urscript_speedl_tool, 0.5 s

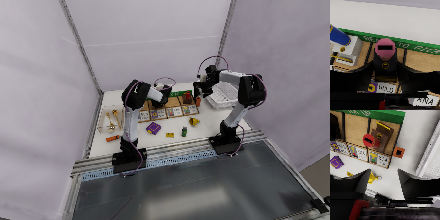R 261 611 818, -40 82 41, 88 20 44, 89. L -68 679 848, -38 46 80, 91 4 41, 66. Camera 756, 0 68 74, 100 0 0

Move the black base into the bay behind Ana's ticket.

speedl(in_tool([0.000, 0.000, 0.000, 0.00, 0.00, 0.00]), a=5) # right
rq_move(0) # right
speedl(in_tool([0.054, 0.160, -0.035, -0.40, 0.04, 0.12]), a=5) # left
rq_move(184) # left
